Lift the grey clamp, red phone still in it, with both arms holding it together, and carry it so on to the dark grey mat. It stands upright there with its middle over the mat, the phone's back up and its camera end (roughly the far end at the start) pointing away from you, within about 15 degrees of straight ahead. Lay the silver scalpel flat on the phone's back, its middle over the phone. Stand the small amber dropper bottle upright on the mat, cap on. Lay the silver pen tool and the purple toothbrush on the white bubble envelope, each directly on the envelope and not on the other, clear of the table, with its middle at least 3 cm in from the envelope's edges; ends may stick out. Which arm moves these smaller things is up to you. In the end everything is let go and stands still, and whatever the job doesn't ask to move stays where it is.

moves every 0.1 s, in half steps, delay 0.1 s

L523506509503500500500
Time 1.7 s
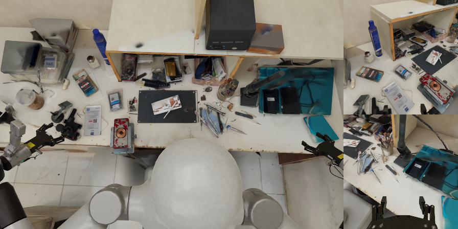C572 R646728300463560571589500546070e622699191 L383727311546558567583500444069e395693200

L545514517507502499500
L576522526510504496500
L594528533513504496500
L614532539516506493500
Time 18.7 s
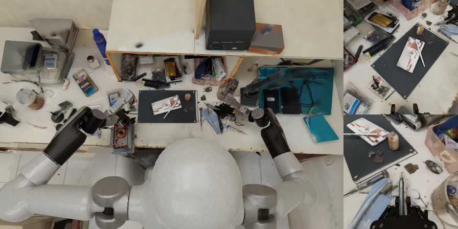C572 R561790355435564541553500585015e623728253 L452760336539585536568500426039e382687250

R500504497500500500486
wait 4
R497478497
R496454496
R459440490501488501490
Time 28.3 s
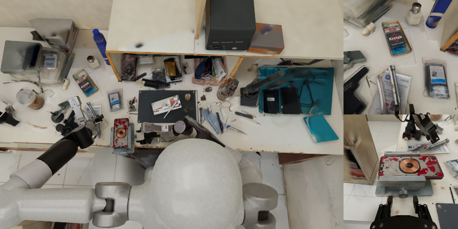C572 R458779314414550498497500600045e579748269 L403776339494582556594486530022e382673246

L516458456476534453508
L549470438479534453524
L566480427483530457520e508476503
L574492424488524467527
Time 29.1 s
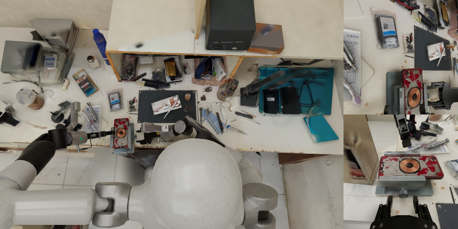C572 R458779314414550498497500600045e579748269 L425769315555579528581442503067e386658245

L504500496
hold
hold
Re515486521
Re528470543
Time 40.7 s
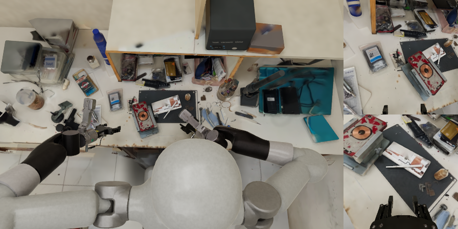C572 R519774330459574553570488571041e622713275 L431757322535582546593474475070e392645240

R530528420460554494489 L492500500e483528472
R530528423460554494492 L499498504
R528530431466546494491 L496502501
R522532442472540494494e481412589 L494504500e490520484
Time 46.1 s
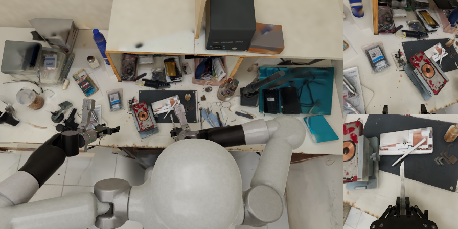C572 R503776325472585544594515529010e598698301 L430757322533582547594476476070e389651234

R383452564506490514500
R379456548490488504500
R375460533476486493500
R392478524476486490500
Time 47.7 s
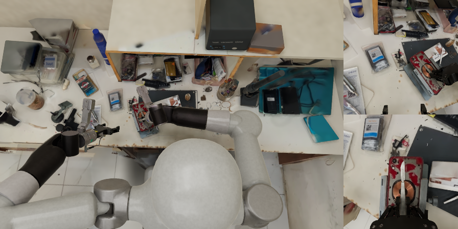C572 R466772336468592523590521539015e565704306 L430757322533582547594476476070e389651234

R510456502e510506499
R535438490507502501500e545504498
R564442474508504503500
R595450466511502500500
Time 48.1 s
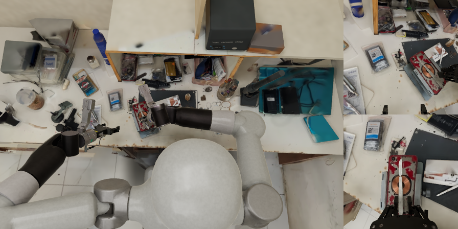C572 R472764334470592526590519538019e571704306 L430757322533582547594476476070e389651234

R608450464517502500500
R598458466514502500500
R582462472511502500500e584454482
R560470484510502502500e560448489
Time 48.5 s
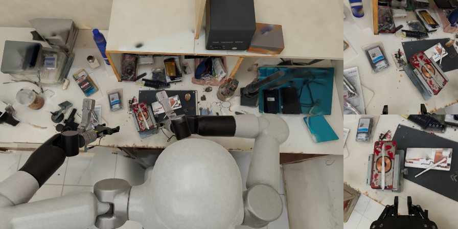C572 R491756326470589534591516538019e590702303 L430757322533582547594476476070e389651234

R544476493508502500500
R520488497
R506494503
R500496503
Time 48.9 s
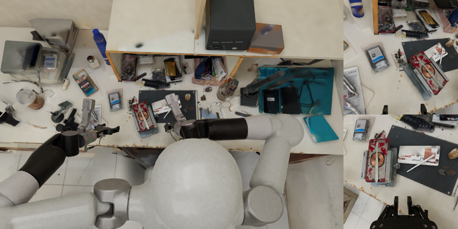C572 R498753324471588538591514538019e598696301 L430757322533582547594476476070e389651234

R500496503
R500496503
R500496503
R500496503
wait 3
L484510504497488503500
L469522508494478506500
L453534512491466508500
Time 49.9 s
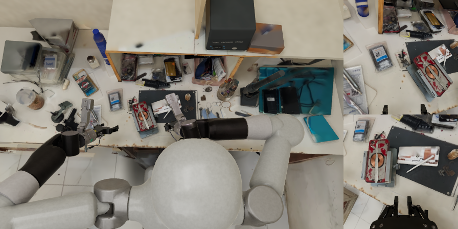C572 R498753324471588538591514538019e598696301 L427758322529583548596477482070e389652235

L442542515489454511500
L432544516487448513487e477554517
L428542518489444514487e476566521
L429536519489442514475
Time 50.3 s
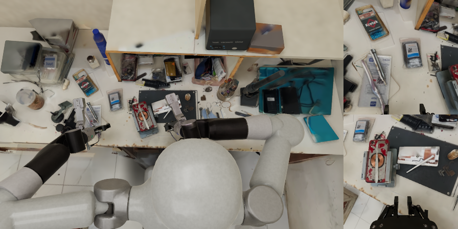C572 R498753324470588538591514538019e598696301 L412767325503589545597487519062e385660238

L432532519489442514481
L445544521491454508480
L459558518494466506488
L477552511497482503493
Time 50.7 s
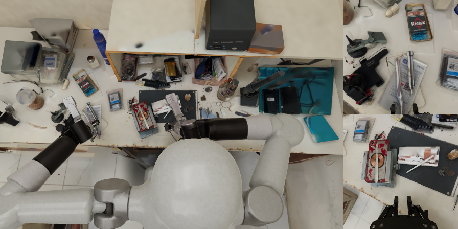C572 R498753324470588538591514538019e598696301 L398775329478591535584499554035e382675244

L497540508
L497522503
L499510499
hold
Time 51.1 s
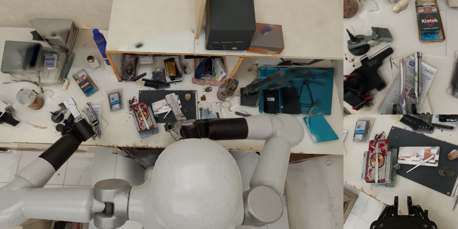C572 R498753324470588538591514538019e598696301 L396782330476591533581500558031e382683247

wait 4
L499518501
L497536503
L500542500
L500536500
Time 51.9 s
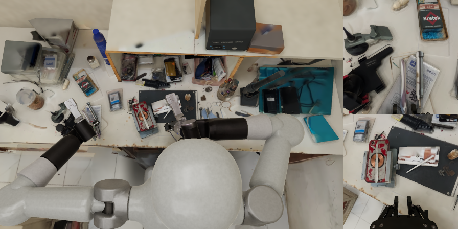C572 R498753324470588538591514538019e598696301 L395786331476591534581500558031e382685247

L500520500499500499470
L501508499499500499470
L503506494497500500482
L503504494497500500485
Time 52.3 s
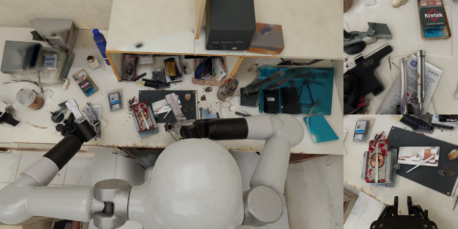C572 R498753324470588538591514538019e598696301 L395789331476591534581500558017e382688248

L503504494499500499485
L503504494499502499485
L501504496
L501504496
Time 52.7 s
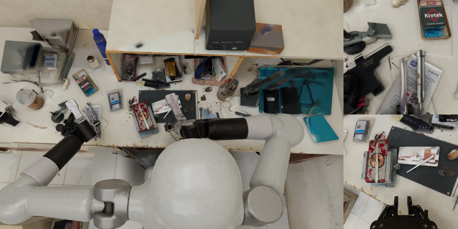C572 R498753324470588538591514538019e598696301 L395789331476591534582500558017e382688248

L503504494
L503504494
L503504494
L503504494
L503504494
L501504496
L501492499
L500480503497502500490
L498484518497508500490
L494492537499512499490
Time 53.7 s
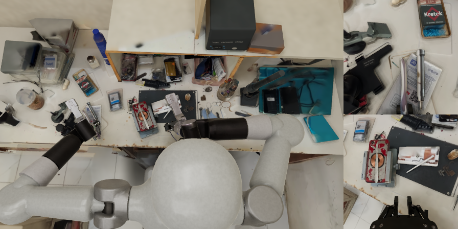C572 R498753324470588538591514538019e598696301 L395788331477592532583501556017e382688248

L496506527500508497490
L498512516
L500510506
L501504501
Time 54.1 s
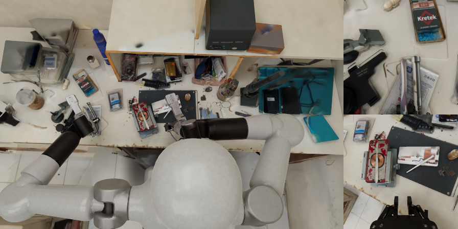C572 R498753324470588538591514538019e598696301 L394789336479592533585500553017e382691249

hold
hold
L501500499499500499514
L501498499499500499509
L503498500500500500506
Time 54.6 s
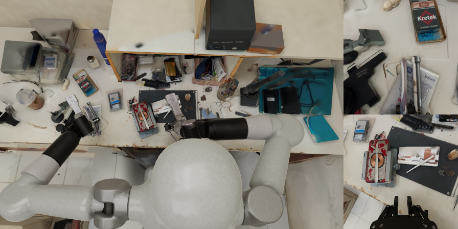C572 R498753324470588538591514538019e598696301 L394789336479592533585500553021e382691250

L504500499
L507478496
L507458490
L513428485501506501500
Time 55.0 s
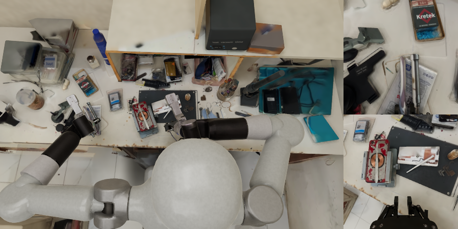C572 R498753324470588538591514538019e598696301 L396787334480593532585500552024e382688249

L523410478503510503500
L526410475504510504500
L526420475504510504500
L517440480503508503500
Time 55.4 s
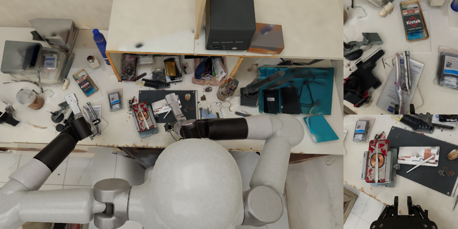C572 R498753324470588538591514538019e598696301 L401772329482592534588500547024e382676244

L511458489504506501500
L504478496
L499490499
L499496501
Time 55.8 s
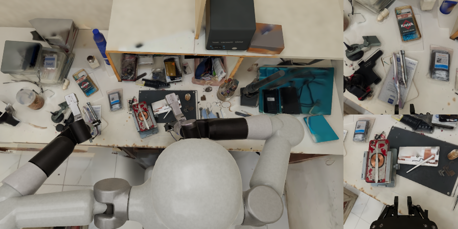C572 R498753324470588538591514538019e598696301 L404765327483591537590500543024e383668241

L497496503
L497496503
L499496501
hold
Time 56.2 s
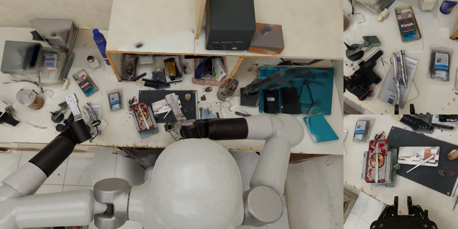C572 R498753324470588538591514538019e598696301 L403765327483591537590500543024e383668241

hold
hold
hold
hold
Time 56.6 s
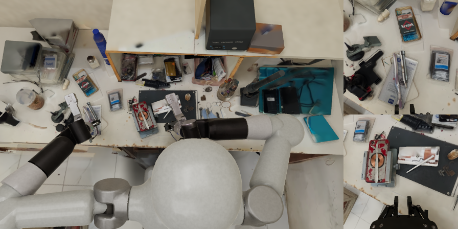C572 R498753324470588538591514538019e598696301 L403765327482591537590500544024e383668241

hold
hold
hold
hold
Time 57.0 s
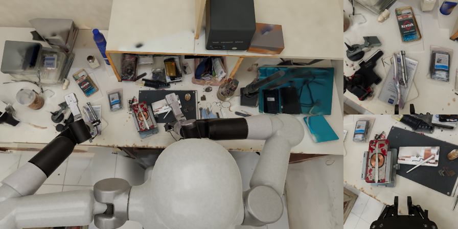C572 R498753324470588538591514538019e598696301 L403765327482591537590500544024e383668241

done
